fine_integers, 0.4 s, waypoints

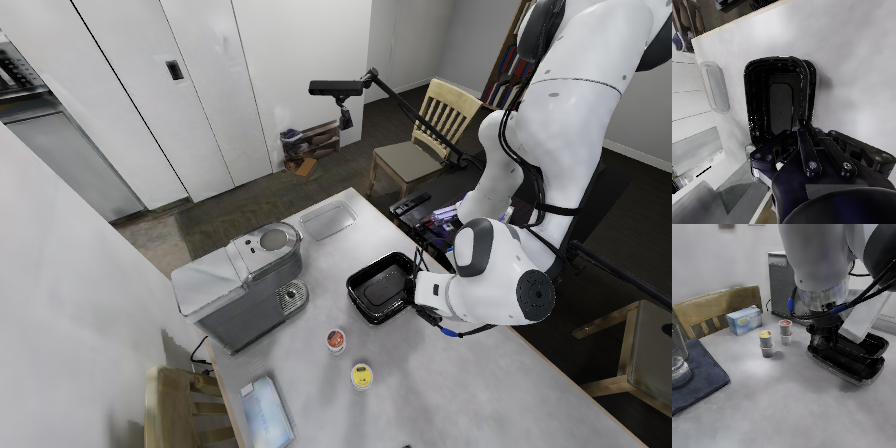R 502 69 115, -2 -47 -89, 8 88 -46, 9. Camera 822 175 746, -40 -52 -75, -79 61 0
50219,6940,11506,1216,30455,-7524,863

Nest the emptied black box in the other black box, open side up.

49766,7194,11276,1343,30679,-7816,0
